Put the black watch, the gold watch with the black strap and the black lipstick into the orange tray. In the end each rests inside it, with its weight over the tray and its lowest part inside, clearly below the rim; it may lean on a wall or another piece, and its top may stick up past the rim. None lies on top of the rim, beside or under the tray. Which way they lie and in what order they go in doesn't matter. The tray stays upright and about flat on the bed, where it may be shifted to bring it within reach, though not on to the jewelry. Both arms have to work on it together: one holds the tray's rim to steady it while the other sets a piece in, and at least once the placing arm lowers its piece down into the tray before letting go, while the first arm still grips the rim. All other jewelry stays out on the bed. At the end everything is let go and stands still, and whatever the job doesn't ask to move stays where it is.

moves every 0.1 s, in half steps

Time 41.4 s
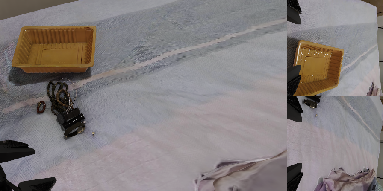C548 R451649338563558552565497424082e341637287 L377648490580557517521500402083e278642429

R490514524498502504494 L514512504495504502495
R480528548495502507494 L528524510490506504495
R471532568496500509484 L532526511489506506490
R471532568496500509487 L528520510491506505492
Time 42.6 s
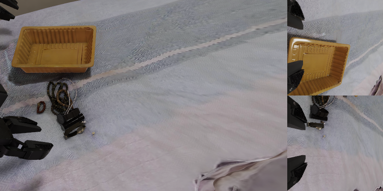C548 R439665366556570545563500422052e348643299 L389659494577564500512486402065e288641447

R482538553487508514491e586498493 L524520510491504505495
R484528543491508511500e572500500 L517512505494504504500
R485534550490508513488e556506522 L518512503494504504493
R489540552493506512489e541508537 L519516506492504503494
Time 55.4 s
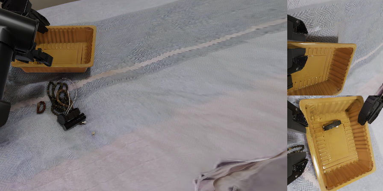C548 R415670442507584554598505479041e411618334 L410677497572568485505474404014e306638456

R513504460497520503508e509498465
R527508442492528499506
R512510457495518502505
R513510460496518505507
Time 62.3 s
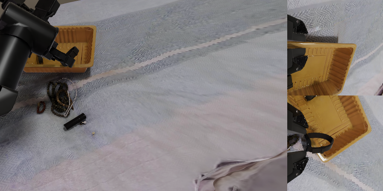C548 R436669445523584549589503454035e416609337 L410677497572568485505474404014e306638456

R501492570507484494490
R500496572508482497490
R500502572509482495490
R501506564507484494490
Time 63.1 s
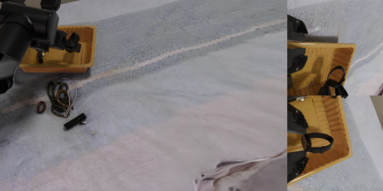C548 R435676468515576563597500477035e414604350 L410677497572568485505474404014e306638456

R496540509503494499490
R498538506501494498490
R497530503
R498516504
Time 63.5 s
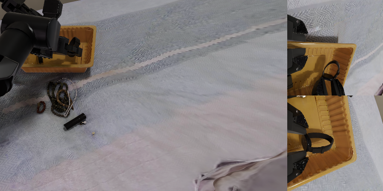C548 R435683469513576564598500480035e412606352 L410677497572568485505474404014e306638456

R499514502
R497514501
R496518498
R498516499
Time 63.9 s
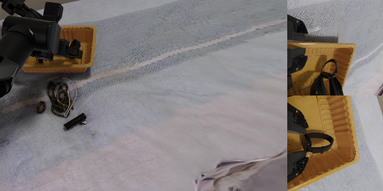C548 R435685469513576564598500480035e412607353 L410677497572568485505474404014e306638456

R498514499
R498514499
R497512501
R497506501502498501514
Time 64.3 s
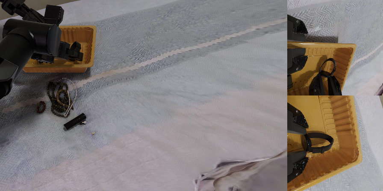C548 R435687469513576564598500480035e411608353 L410677497572568485505474404014e306638456

R499502502502500501514
R501502498500500500511
R499502497500500500505
hold
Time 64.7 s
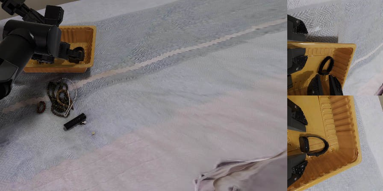C548 R435687469513575564598500480047e411608353 L410677497572568485505474404014e306638456

hold
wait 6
R499482493
R496466483
R498450480500502500500
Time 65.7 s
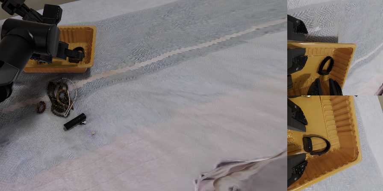C548 R434684466513576564598500479047e413607349 L410677497572568485505474404014e306638456

R496442479500504500500
R495430461500514500500
R496422442499522502500
R495448435499520502493
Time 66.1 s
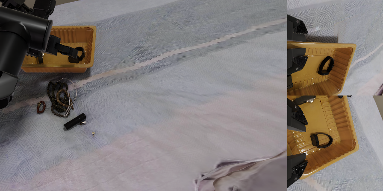C548 R434671456521577561595500467046e417607339 L410677497572568485505474404014e306638456

R497476436499518502493
R497496429497518503495
R497498460499510502500
R499502461500510500492e488526467
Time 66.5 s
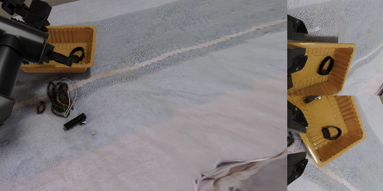C548 R434670444527578557590500457040e416611329 L410677497572568485505474404014e306638456

R503506442499516502493e483532454
R500512428498518504494
R500504459499510502500
R499508461500508500495
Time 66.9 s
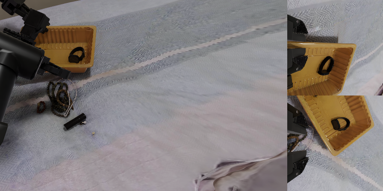C548 R435672433531579553586501448033e413616320 L410677497572568485505474404014e306638456

R502514444500514500500
R500524428497518503500
R497512460499510502500
R500512463500510500500
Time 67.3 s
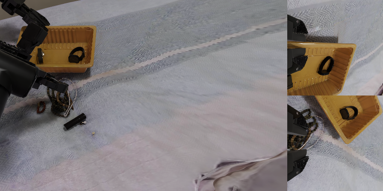C548 R435676423535580549581500441030e411618312 L410677497572568485505474404014e306638456

R503520447499516502500
R500532433497518503500
R499518461499510502500e476518470
R498516464499510502500e475518472
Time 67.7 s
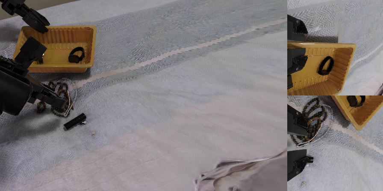C548 R436680411540581544574500432030e406621303 L410677497572568485505474404014e306638456

R501520457499512502500
R501524452497512501500
R502518464500510500500
R502512475500508500500
